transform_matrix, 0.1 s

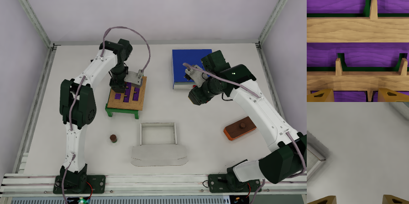R 282 -153 217, 32 29 -90, 67 -74 0, 32. L 403 152 93, 1 0 -100, -100 10 -1, 32. Camera -168 6 954, 50 0 -87, -1 -100 -1
right matrix: 0.674 0.668 0.315 0.282 0.603 -0.744 0.286 -0.153 0.426 -0.003 -0.905 0.217; gripper: 0.032
left matrix: -0.098 -0.995 0.009 0.403 -0.995 0.098 0.001 0.152 -0.002 -0.009 -1.000 0.093; gripper: 0.032

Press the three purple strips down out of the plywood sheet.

right matrix: 0.675 0.667 0.315 0.282 0.603 -0.745 0.286 -0.153 0.425 -0.003 -0.905 0.217; gripper: 0.030
left matrix: -0.108 -0.994 0.004 0.392 -0.994 0.108 -0.002 0.159 0.002 -0.004 -1.000 0.105; gripper: 0.031
